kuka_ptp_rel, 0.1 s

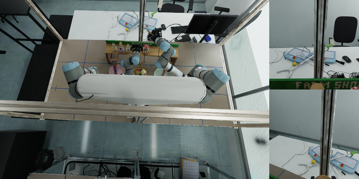R joints 51 -46 111 -69 83 40, 664 -96 544, 83 36 -43, 39 -92 0, 32. L joints -31 -139 -101 -99 -52 -62, 630 37 392, 91 -3 -42, -4 -100 0, 57. Camera -233 23 1540, 29 2 -96, 4 -100 -1

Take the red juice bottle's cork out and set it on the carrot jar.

R: GRIP(17.7)
L: PTP_REL {A1 0.17, A2 -0.02, A3 -0.62, A4 0.69, A5 0.16, A6 -0.08}
L: GRIP(57.3)
